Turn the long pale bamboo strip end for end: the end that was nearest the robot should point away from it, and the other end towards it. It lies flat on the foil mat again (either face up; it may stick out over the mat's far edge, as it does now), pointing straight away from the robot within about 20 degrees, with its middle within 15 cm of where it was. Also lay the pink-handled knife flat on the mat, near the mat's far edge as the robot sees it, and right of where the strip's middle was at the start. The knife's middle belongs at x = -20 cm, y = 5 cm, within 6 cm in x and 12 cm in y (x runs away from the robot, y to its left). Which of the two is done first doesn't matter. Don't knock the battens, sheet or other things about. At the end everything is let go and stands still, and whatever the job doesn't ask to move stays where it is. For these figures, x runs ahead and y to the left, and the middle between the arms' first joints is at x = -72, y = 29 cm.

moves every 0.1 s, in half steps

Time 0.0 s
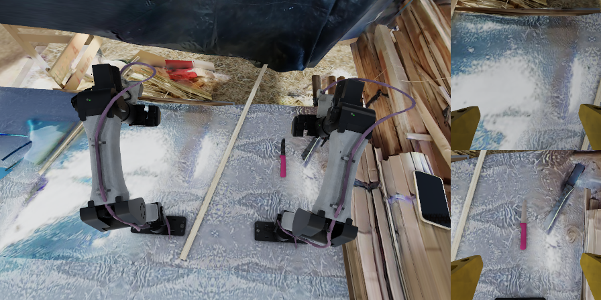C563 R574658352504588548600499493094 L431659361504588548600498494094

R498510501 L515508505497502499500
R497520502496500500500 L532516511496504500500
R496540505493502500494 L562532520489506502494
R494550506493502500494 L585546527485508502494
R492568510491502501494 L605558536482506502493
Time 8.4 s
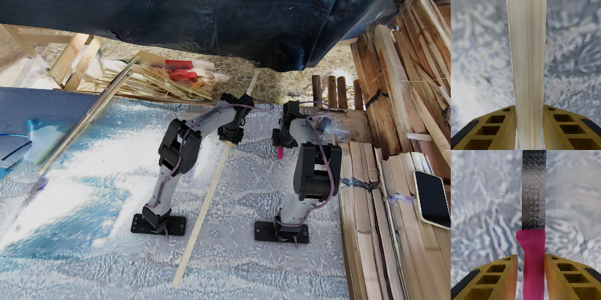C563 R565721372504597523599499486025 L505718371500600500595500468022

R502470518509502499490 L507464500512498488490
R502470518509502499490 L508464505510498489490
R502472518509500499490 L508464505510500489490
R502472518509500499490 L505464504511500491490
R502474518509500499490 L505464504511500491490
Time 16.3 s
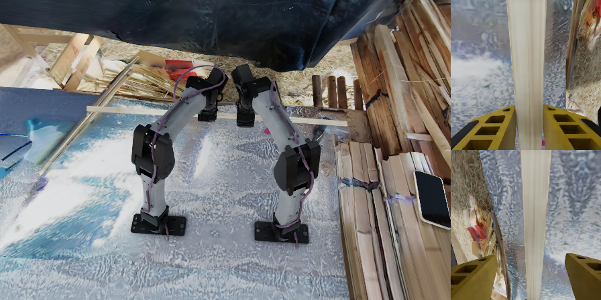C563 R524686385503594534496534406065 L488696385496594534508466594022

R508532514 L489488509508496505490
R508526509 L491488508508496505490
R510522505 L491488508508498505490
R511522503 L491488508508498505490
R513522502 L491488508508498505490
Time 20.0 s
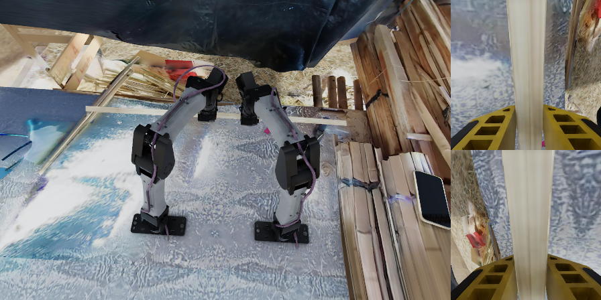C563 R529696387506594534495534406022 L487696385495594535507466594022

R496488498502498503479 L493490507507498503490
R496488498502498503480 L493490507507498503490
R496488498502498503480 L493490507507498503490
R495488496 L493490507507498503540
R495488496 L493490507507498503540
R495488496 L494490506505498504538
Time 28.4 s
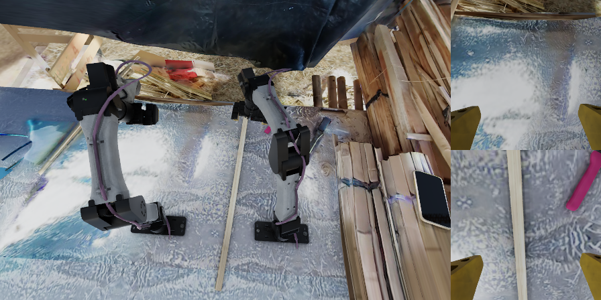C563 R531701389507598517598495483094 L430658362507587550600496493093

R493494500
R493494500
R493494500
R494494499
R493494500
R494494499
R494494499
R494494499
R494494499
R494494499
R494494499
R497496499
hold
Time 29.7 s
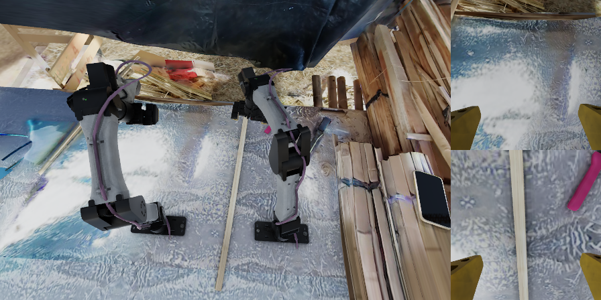C563 R531701389506598518599497484094 L430658362507587550600496493093

hold
hold
hold
hold
hold
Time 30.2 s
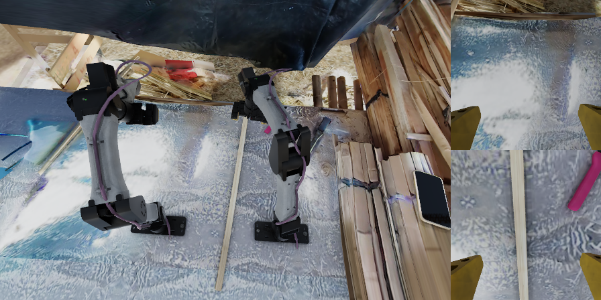C563 R531701389506598518599497484094 L430658362507587550600496493093

hold
hold
hold
hold
hold
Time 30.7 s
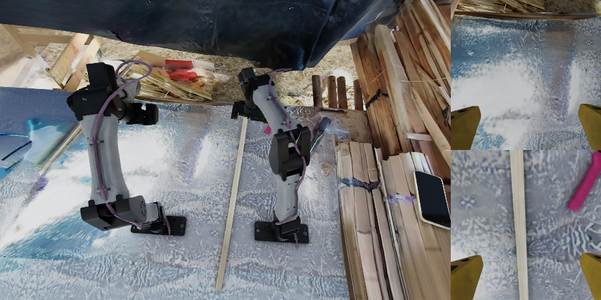C563 R531701389506598518599497484094 L430658362507587550600496493093

hold
hold
hold
hold
hold
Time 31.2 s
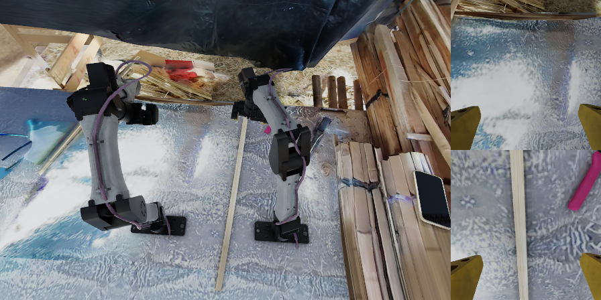C563 R531701389506598518599497484094 L430658362507587550600496493093

done
